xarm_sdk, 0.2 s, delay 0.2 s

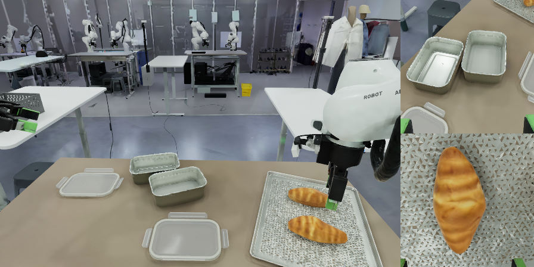R 399 -366 138, 0 0 -100, 90 -44 0, 83. L 460 377 323, 44 -77 -46, -87 -50 0, 83. Camera -86 -38 544, 91 1 -42, 1 -100 -1
right.set_servo_cartesian([399.3, -366.1, 137.8, 180.0, 0.1, 63.9])
right.set_gripper_position(843)
left.set_servo_cartesian([459.8, 377.0, 323.5, 179.5, -62.4, -59.7])
left.set_gripper_position(850)

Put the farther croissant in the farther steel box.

right.set_servo_cartesian([400.2, -359.6, 79.1, 180.2, 0.2, 66.2])
right.set_gripper_position(850)
left.set_servo_cartesian([459.6, 377.0, 323.7, 179.5, -62.5, -59.9])
